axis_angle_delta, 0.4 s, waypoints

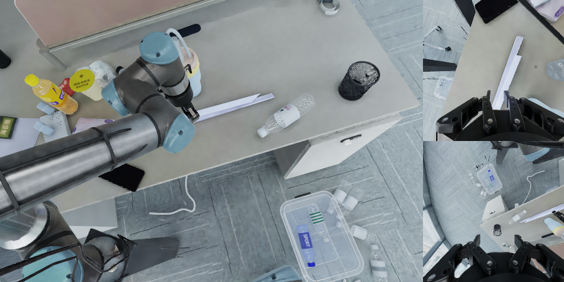R 371 -358 434, 50 -1 -87, -1 100 -2, 88. L 511 167 77, -2 -3 -100, 63 78 -3, 37. Camera 215 -89 788, 30 21 -93, 28 -95 -13

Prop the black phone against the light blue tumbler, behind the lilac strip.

left position: -5.9 8.6 0.1; rotation: -0.07 0.09 0.99 34.9; gripper: 3.7
